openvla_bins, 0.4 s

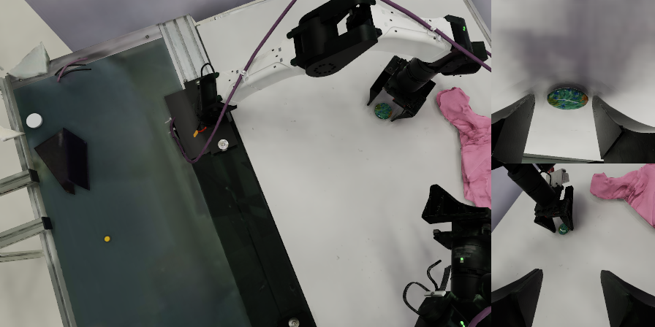R 377 69 621, 30 -84 46, 77 49 40, 65. L 347 -142 849, -3 21 98, 79 60 -11, 65. Camera 814, 0 -21 -98

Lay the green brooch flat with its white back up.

128 128 128 128 128 128 186 128 126 128 130 127 128 97
